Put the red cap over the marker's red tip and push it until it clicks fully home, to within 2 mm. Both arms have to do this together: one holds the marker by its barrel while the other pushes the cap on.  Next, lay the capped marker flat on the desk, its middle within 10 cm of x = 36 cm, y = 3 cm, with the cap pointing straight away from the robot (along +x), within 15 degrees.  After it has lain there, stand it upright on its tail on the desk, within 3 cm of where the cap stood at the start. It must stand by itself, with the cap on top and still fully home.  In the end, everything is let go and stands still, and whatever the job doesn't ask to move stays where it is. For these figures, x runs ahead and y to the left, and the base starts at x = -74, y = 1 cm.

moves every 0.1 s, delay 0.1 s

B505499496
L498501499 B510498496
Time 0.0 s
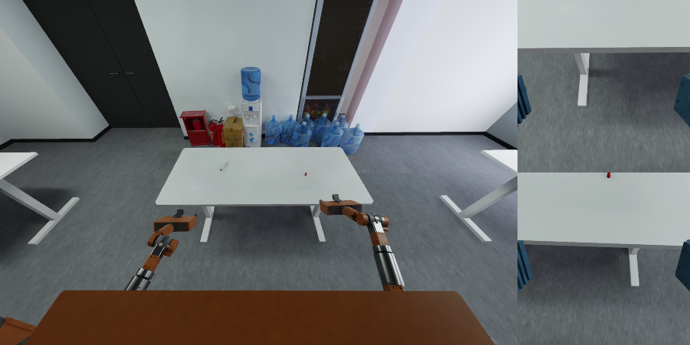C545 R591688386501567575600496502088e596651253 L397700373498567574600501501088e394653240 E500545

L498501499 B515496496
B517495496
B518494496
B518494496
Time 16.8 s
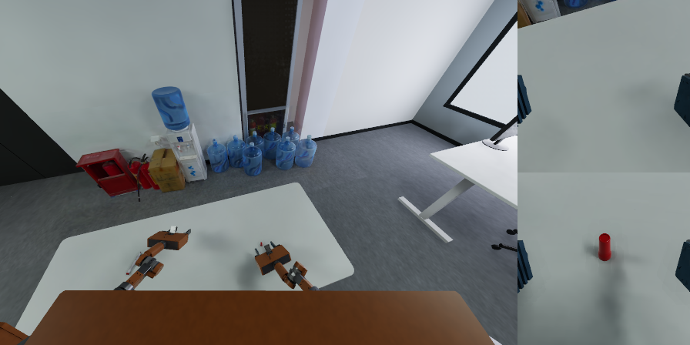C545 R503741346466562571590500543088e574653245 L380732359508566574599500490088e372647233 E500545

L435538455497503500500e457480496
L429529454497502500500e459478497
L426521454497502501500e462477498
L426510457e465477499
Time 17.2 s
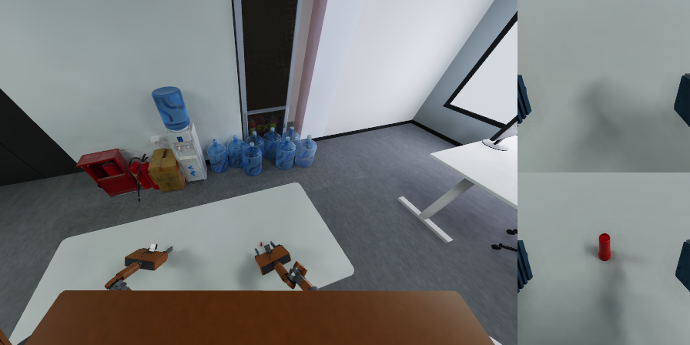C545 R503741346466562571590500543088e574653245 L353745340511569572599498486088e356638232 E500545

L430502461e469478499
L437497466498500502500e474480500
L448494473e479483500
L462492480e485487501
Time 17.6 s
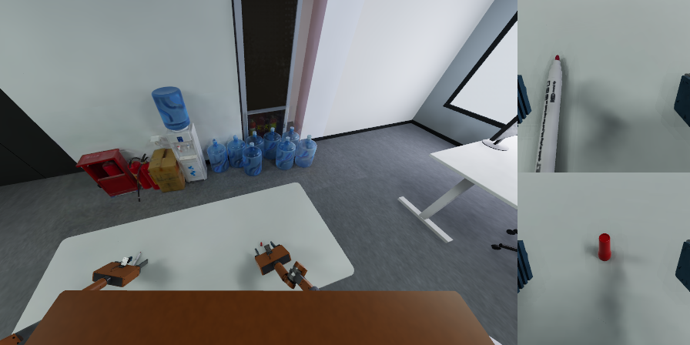C545 R503741346466562571590500543088e574653245 L327744326510570571599499486088e345631231 E500545

L478495489e492492500
L491498496e497497500
L498499499
hold
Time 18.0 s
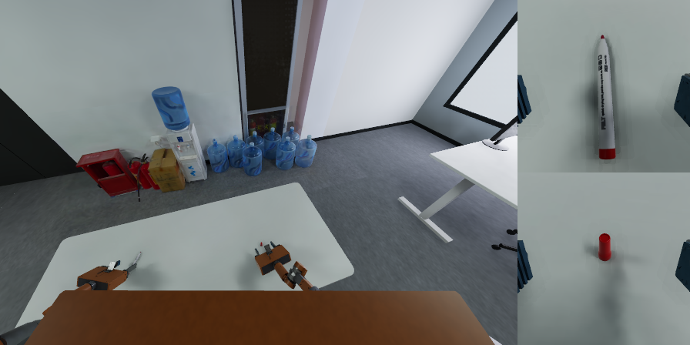C545 R503741346466562571590500543088e574653245 L321743322510571570599500486088e342628231 E500545

hold
hold
hold
R498502503500500500461 L501503506500500500462
R497505506500500500461 L501505511500499500462
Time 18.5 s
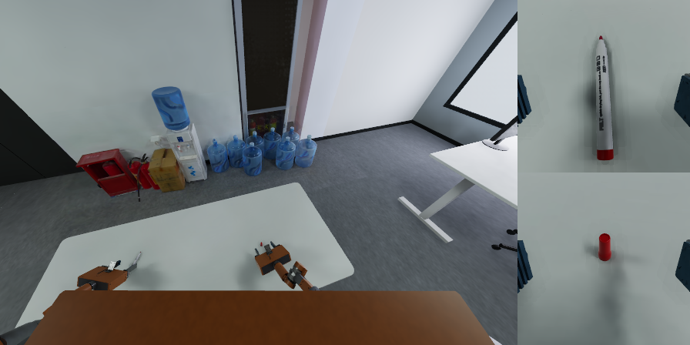C545 R504742347466562571590499543079e573653246 L321744322510571570599500486079e342628232 E500545

R497505507500500500471 L502505514500498500472
R498503505500500500483 L502503509500499500484
R498503505500500500480 L502503508500499500480
R498504505499500500483 L501504509500499500482
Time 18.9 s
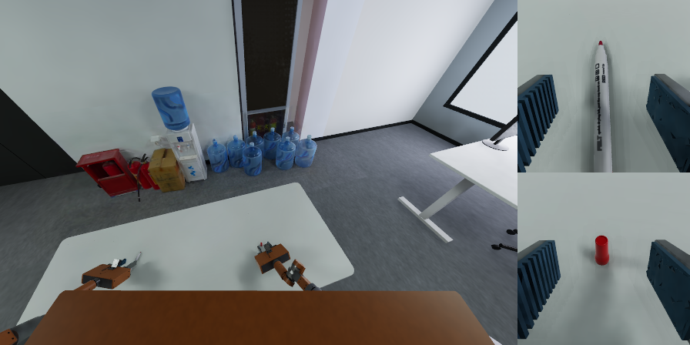C545 R503744349466562571590499543044e570652248 L321746326508571570599500488045e344630236 E500545

R497504505499501500492 L502504510501499500491
R498503505 L501503509
R497503503 L502502508500499500500
R498504504 L501503505
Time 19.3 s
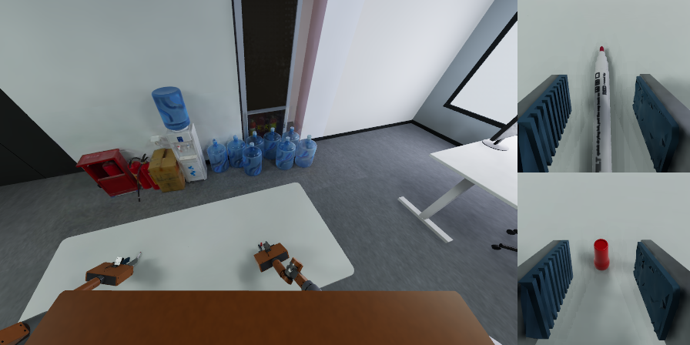C545 R502745351467562571590499543037e567651251 L322747330507571570599500489037e346632240 E500545

R498503505 L501504502
R498503504 L500504502
R498503504 L500503502
R498503504 L500503502
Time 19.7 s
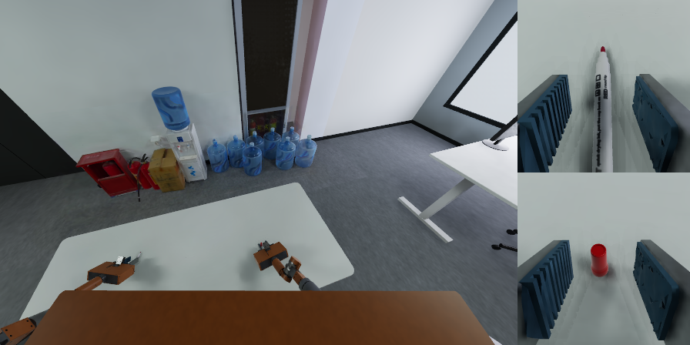C545 R501747353467562571590499543037e562649253 L322749330507571570600500490037e348633242 E500545

R498502503 L500503501
R498502502 L500503501
R498502503 L501503501
R498502503 L501503502
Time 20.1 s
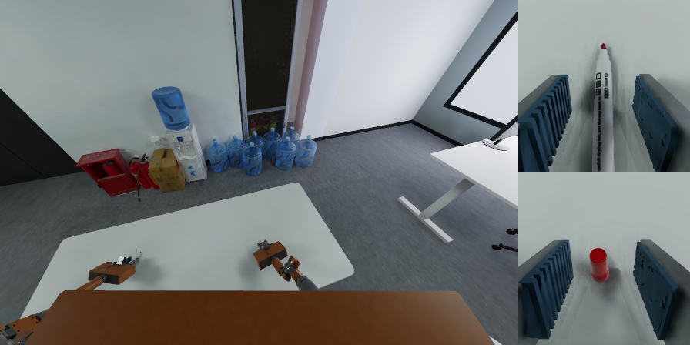C545 R501748354467562571591500542037e558647255 L322750330507571570600500490037e349634245 E500545

R498502503 L500502502
R499503502 L500502502
R498503502 L500503501
R498502503 L500503501
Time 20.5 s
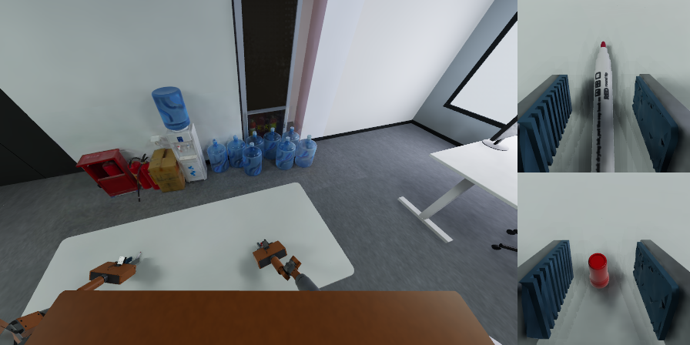C545 R500749355467562571590500543037e555645258 L322751331507571570600500490037e351635247 E500545

R499502503 L500502501
R499502503 L501502502
R499502502 L500502501
hold
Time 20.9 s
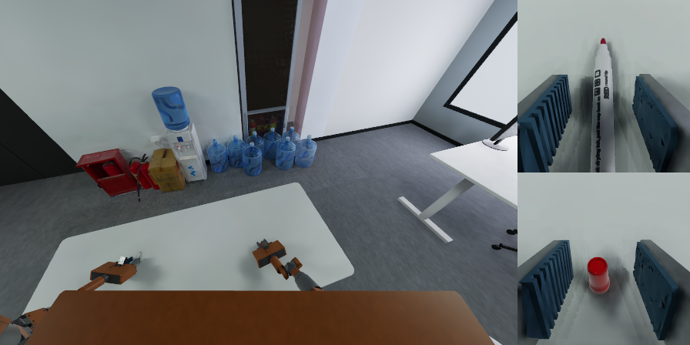C545 R499750356467562571591500542037e554644261 L322752331507571570599500490037e352636250 E500545

hold
hold
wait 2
L500501500
L500502500
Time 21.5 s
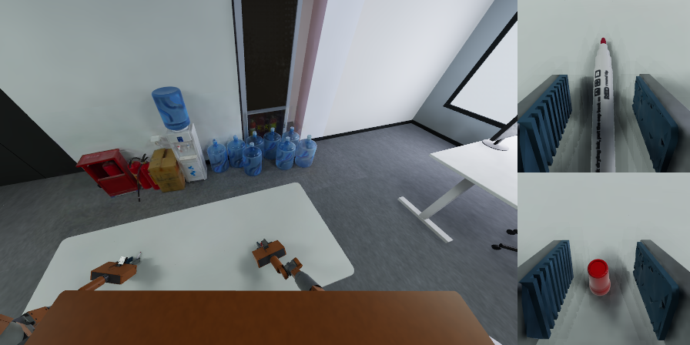C545 R499750356467562571591500542037e554644262 L322753331507571570599500490037e353636251 E500545

L501502501
L501502501
L500500500
L500500500
